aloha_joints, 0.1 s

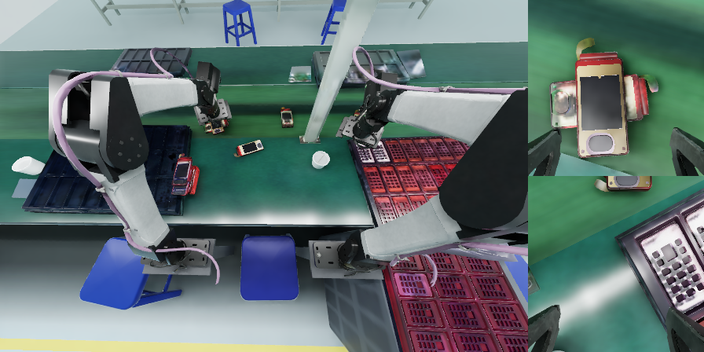R joints -7 100 65 -32 10 18, 390 -334 97, 36 -22 -91, -45 -89 3, 75. L joints -12 122 88 -27 -15 -25, 511 200 81, 51 16 -84, 30 -95 0, 75. Camera 22 -20 558, 41 3 -91, 2 -100 -2
[-0.202, 2.126, 1.544, -0.475, -0.264, -0.438, 0.83, -0.114, 1.747, 1.137, -0.558, 0.177, 0.315, 0.84]

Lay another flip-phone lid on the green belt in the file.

[-0.189, 2.131, 1.554, -0.479, -0.293, -0.456, 0.85, -0.153, 1.891, 1.323, -0.589, 0.149, 0.292, 0.85]
